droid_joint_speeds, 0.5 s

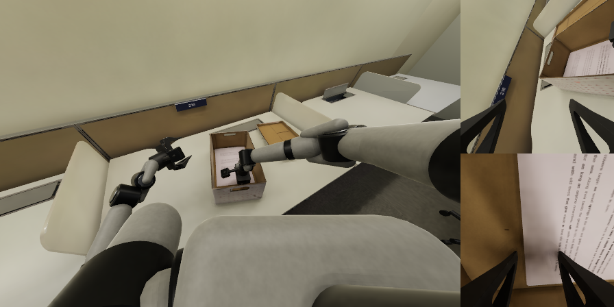R joints -58 7 -94 -72 20 46 -31, 454 0 23, 7 1 -100, 99 12 7, 54. L joints 40 42 41 -139 0 -17 -39, 459 256 265, 82 -53 -20, -45 -40 -80, 84. Torso joints 650. Base. Camera 63 62 641, 69 0 -72, 0 -100 0

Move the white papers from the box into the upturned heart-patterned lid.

[0.02, -0.01, 0.00, 0.01, -0.01, 0.00, 0.01, 0.39, 0.00, 0.00, 0.00, 0.00, 0.00, 0.00, 0.00, 0.06, 0.000, 0.000, 0.000, 0.000]
